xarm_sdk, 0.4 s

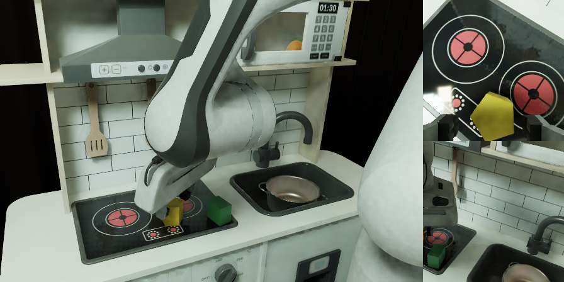R 322 163 48, 14 13 -98, 59 -81 -2, 59. Camera -196 347 397, 83 -40 -39, -42 -91 4
arm.set_servo_cartesian([322.4, 163.0, 47.8, -178.6, -10.9, 35.9])
arm.set_gripper_position(639)

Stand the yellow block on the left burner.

arm.set_servo_cartesian([327.5, 166.3, 29.5, -181.4, -10.8, 36.3])
arm.set_gripper_position(650)
